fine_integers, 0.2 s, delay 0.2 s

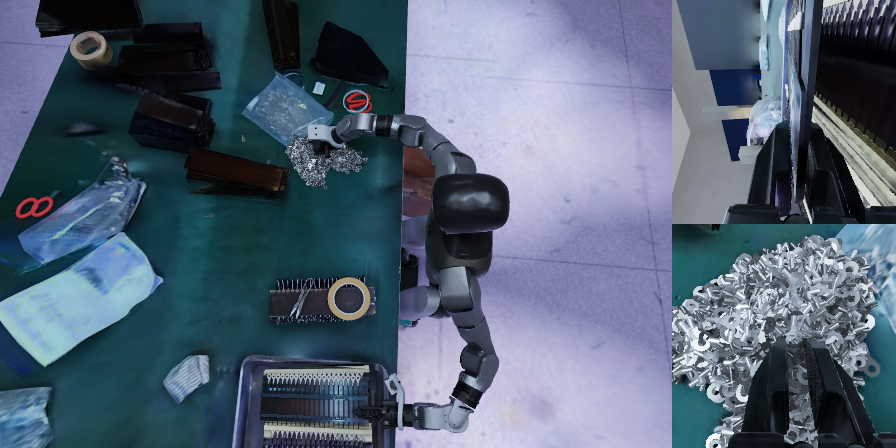R 369 -297 26, 61 11 -78, 16 -99 -1, 10. L 187 416 120, 97 5 -25, -25 -4 -97, 6. Camera 243 301 1208, 3 -30 -95, -100 -10 -1
36883,-29653,2586,-29013,-2351,-10148,1012,18676,41600,11980,-14467,13338,-10605,592

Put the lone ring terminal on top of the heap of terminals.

37029,-29299,2481,-28927,-2301,-10191,0,18817,41890,11908,-14306,13254,-10595,0
